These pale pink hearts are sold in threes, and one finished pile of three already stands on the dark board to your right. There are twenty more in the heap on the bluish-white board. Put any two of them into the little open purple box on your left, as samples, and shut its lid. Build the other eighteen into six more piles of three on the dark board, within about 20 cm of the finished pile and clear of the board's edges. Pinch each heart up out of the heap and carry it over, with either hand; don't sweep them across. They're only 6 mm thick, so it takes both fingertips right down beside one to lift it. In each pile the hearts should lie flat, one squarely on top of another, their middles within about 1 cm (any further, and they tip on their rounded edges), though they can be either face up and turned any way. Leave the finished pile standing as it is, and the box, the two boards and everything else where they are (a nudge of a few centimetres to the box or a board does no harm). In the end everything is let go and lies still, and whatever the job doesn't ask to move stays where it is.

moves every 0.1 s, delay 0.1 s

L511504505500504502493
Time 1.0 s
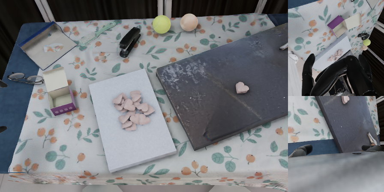C560 R611650320458574553512447584097e623583240 L401641327559571539509446584095e383573252

L521509509499507505493
L528512511499509505490
L530512511499510505492
L530512512498510506490
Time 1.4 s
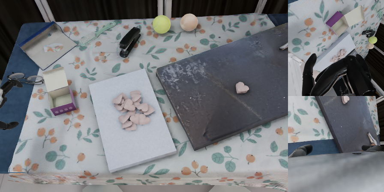C560 R611650320458574553512447584097e623583240 L410644331557575533521448582084e384574256

L529512512498510506493
L530512512499510505490
L529512511499510505492
L529512511499510506490
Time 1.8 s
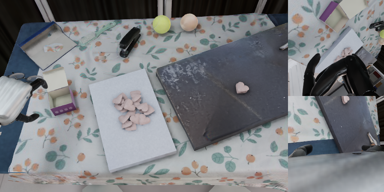C560 R611650320458574553512447584097e623583240 L422649336554580524537451579068e386576263

L529512512499510506493
L530512512498510506490
L529512512498510506493
L529512512499510505494
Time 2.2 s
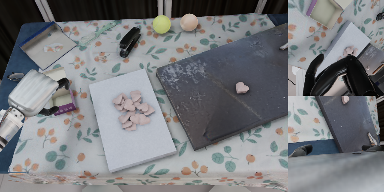C560 R611650320458574553512447584097e623583240 L434654341550586515553457573052e389577271

L528512512499510506500
L529512512499510506500
L529511512499510506500
L529512512499510506500
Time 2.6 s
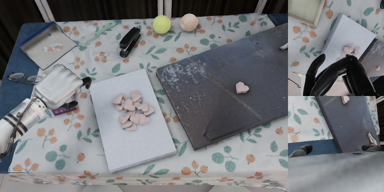C560 R611650320458574553512447584097e623583240 L446659345544590507566463565046e393578279

L528511512499510506500
L518507507499506504500
L514506506500505503500
L514507506500505503500
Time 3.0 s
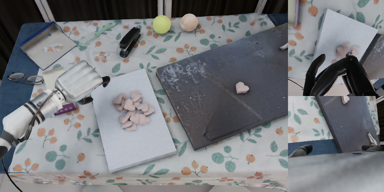C560 R611650320458574553512447584097e623583240 L455662349538593501575468558046e398579286

L515507506499505503500
L512506505499504503500
L509505504500503502500
L508505502
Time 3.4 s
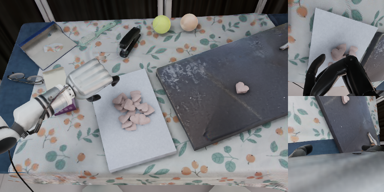C560 R611650320458574553512447584097e623583240 L460664352534594499580472553046e401579290

L507505502
L506504502
L506503503
L506504503500501501500
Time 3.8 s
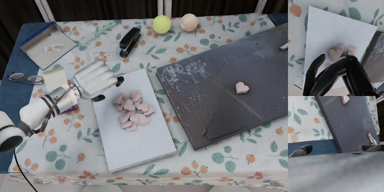C560 R611650320458574553512447584097e623583240 L463666352534594498580472552046e403581291

L504502502
hold
hold
hold
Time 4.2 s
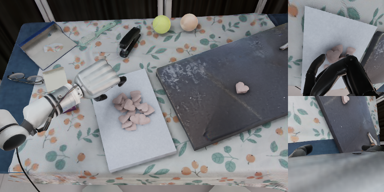C560 R611650320458574553512447584097e623583240 L464667353533594498581473552046e404582292

hold
L501503500
L502506499
L502505499
L501505498
L500506498
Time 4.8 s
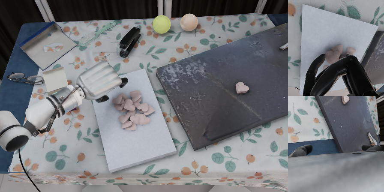C560 R611650320458574553512447584097e623583240 L465669353533594498581473552046e404583292

L500505499
L501505499
L501506498
L501505498
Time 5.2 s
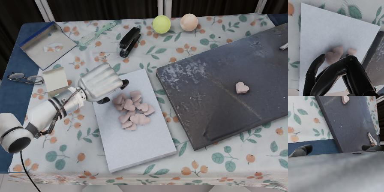C560 R611650320458574553512447584097e623583240 L466671352533594498581473552046e405585291

L500506499
L500507499
L500505498
L500505498
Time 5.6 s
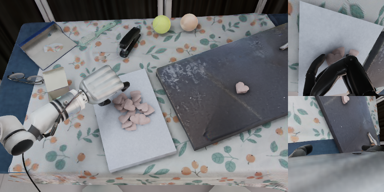C560 R611650320458574553512447584097e623583240 L466673352533594498581473552046e406587291

L500507499
L500506499
L500504499
L500503500
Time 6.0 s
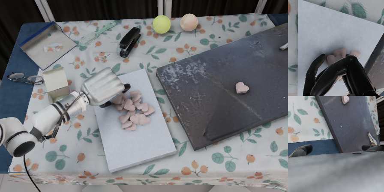C560 R611650320458574553512447584097e623583240 L466675352533594498581473552046e406589291

L499504500
L499504501
L500500500
L500500500
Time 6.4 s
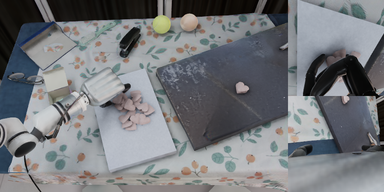C560 R611650320458574553512447584097e623583240 L466675352533594499581472551046e407590291

hold
hold
hold
L500499498
L500497497
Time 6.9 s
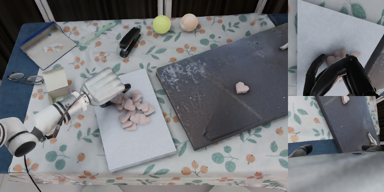C560 R611650320458574553512447584097e623583240 L467675352533594498581473551046e407590291

L500498496
L500500496
L500501497500500499490
L500501499500500499490
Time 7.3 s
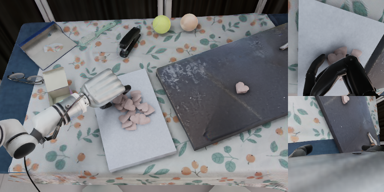C560 R611650320458574553512447584097e623583240 L467675351533594498581473552043e406589291

L500501500500500500484
L500501500500500500487
L500501499500500500491
L500500499500500500491
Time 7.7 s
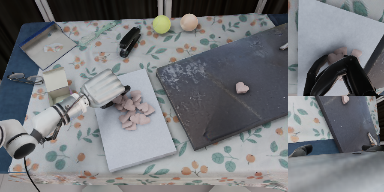C560 R611650320458574553512447584097e623583240 L467675351533594498581472552034e406589291

L500500500500500500491
L500497500
L500493500
L500483500
L500474501
L500482502
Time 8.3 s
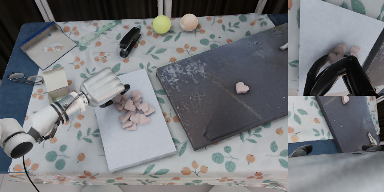C560 R611650320458574553512447584097e623583240 L467671350533594498581473552034e405586291

L500494501
hold
hold
hold
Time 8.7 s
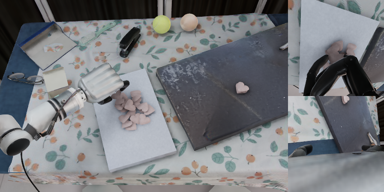C560 R611650320458574553512447584097e623583240 L467668350533594498581472552034e403582291

hold
L488498501498496501490
L476496502497491503490
L468495503496489504490
L468495501495489503490
L467496502495489504490
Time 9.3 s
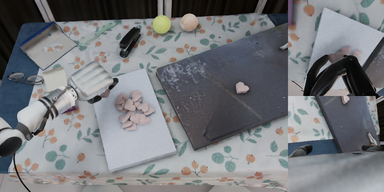C560 R611650320458574553512447584097e623583240 L457667351530596497575478562034e400578289

L468497501495489504490
L468498501496489504490
L467499501495489503490
L467500501495489503490
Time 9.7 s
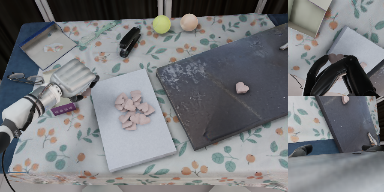C560 R611650320458574553512447584097e623583240 L443666352524597495565487575034e397571286

L469501502496489504490
L482501501497493502490
L486501501498495501490
L484501501498494502490
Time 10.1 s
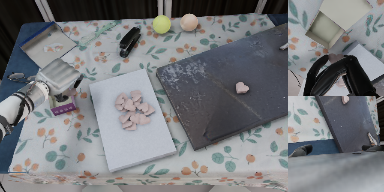C560 R611650320458574553512447584097e623583240 L433666353521598493556494583034e396568285

L483501501498494502490
L488501500498496501490
L490502500498497501490
L491501501
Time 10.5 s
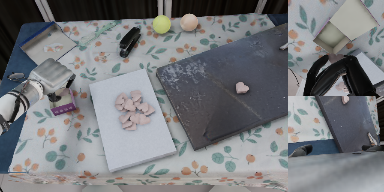C560 R611650320458574553512447584097e623583240 L427667353519598492549498587034e396566285

L491501501500499501490
L491501501500499501490
L491502500499498501490
L491501501
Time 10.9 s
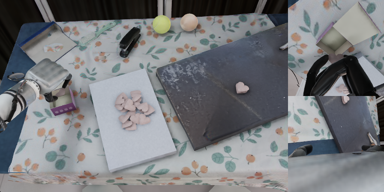C560 R611650320458574553512447584097e623583240 L424667353519598491548499588034e396566284

L494501501
L497500501
hold
hold
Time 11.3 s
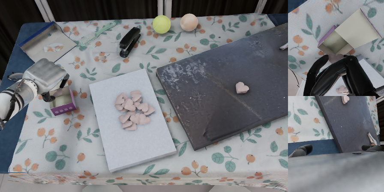C560 R611650320458574553512447584097e623583240 L422667354518598491547499588034e396566284

hold
L499507499500498500490
L499513498
L501513497500498500490
L500510499
L500509500
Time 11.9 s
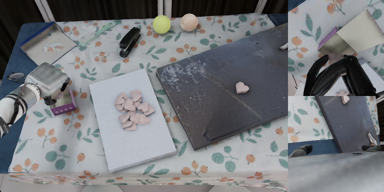C560 R611650320458574553512447584097e623583240 L422672353518598491545500589034e396570285

L499508500
L500506500
L500506500
L500507500
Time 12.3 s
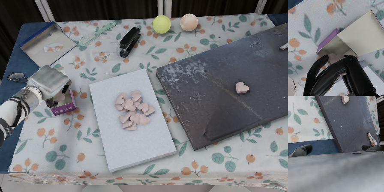C560 R611650320458574553512447584097e623583240 L422675353518598491545500589034e396572285

L501505500
L501502500500500500514
L500500501500500500507
hold
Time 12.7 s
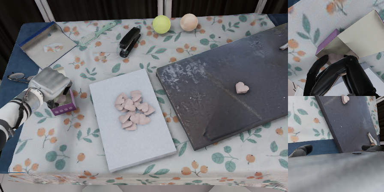C560 R611650320458574553512447584097e623583240 L422676353518598491545500589034e396574285

hold
hold
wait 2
L500499500500500500518
L500498500500500500518
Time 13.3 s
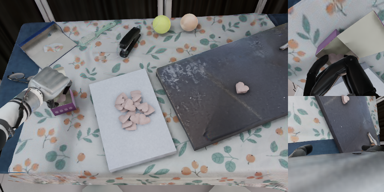C560 R611650320458574553512447584097e623583240 L422676353518598491545500589036e396574285

L500498500500500500509
hold
hold
hold
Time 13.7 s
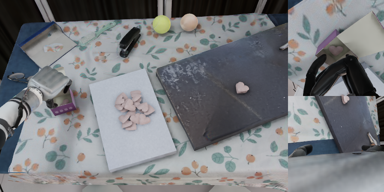C560 R611650320458574553512447584097e623583240 L422676353518598492545500589044e396573285

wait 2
L500491500500500500505
L500482500500500500505
L504476500500501501500
L509474499500503502500
L521482498501505502500
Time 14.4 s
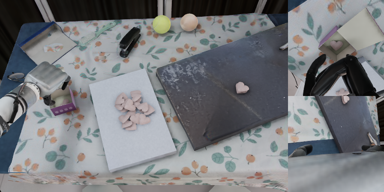C560 R611650320458574553512447584097e623583240 L423668352517598491546501589046e396567285

L529491497501505503500
L535498494501505503500
L536501495501506502500
L535503494500506502496
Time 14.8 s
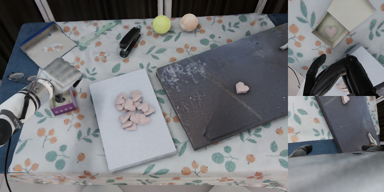C560 R611650320458574553512447584097e623583240 L434665351510599492553502585046e400564289

L534503495501506503500
L535503494501506502500
L535503494500505502500
L534502495500505503500
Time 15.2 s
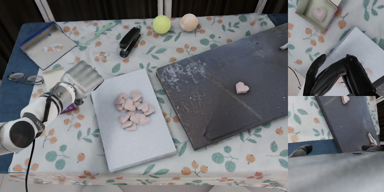C560 R611650320458574553512447584097e623583240 L448666349505600492560503580046e406567295

L535502495501506503500
L535503494501506503495
L533503494500506502495
L521501497500503501500
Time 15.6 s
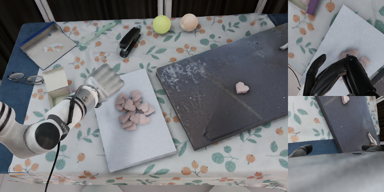C560 R611650320458574553512447584097e623583240 L462667346499600493567506574045e414570301

L517501498501502501500
L518503498501503502500
L519503497500504501500
L514501499500502501500
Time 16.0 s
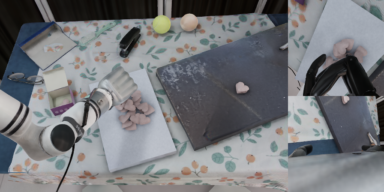C560 R611650320458574553512447584097e623583240 L469668345496600494570507571045e420572304

L510502500
L510503500501501500500
L508503500
L507503500
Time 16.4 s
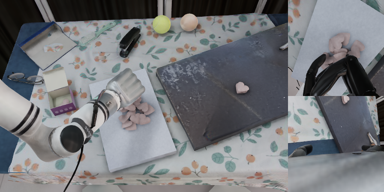C560 R611650320458574553512447584097e623583240 L474669344495600494571508570045e424574306

L506503500
L507503500
L505501501
L502500501
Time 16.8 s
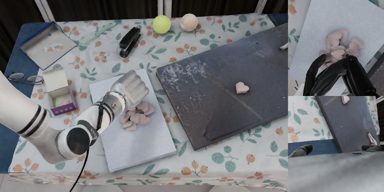C560 R611650320458574553512447584097e623583240 L476670344495600494571508570045e426576306

hold
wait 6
L500503501
L499505501500501501500
L499507499
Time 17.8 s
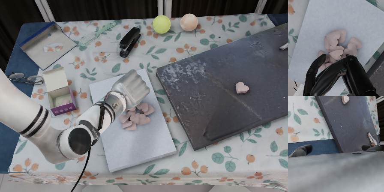C560 R611650320458574553512447584097e623583240 L476671344495600495571507570045e426576306

L500508499
L500507499
L500506499
L499505498
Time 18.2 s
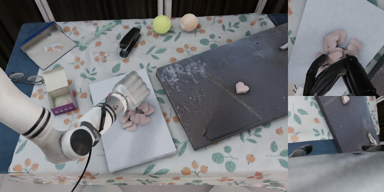C560 R611650320458574553512447584097e623583240 L477673345494600496572507569044e426578306

L500500500500500500500
hold
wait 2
L500502499500500500489
L500503499500500500489
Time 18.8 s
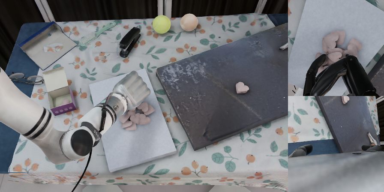C560 R611650320458574553512447584097e623583240 L477673345494600496572507569041e427578306

L500502499500500500483
L499501500500500500487
hold
hold
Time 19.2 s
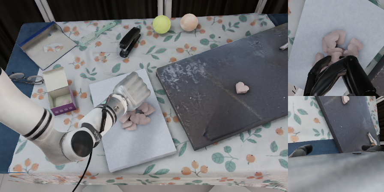C560 R611650320458574553512447584097e623583240 L477673345494600496572507569018e427579306

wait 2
L500496500
L500492500
L501487500
L501484501
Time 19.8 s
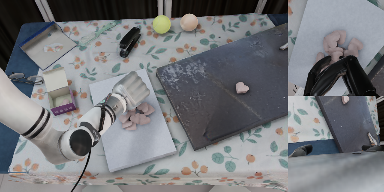C560 R611650320458574553512447584097e623583240 L476672345494600495572507569018e426577306

L501489501
L500496501
hold
hold
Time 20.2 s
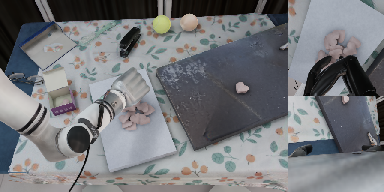C560 R611650320458574553512447584097e623583240 L476668345494600496572507569018e425574306

L499499492498498494521
L496499484496496489521
L495500488497497493510
L496502491498497495519
